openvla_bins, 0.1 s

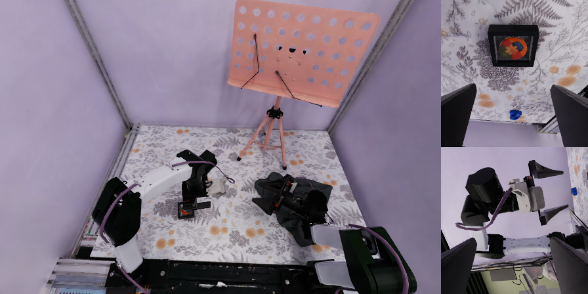R 141 162 749, -83 -43 35, -16 79 59, 84. L -129 211 827, -1 64 77, 16 76 -63, 84. Camera 875, 1 -64 -77

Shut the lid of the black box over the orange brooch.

done
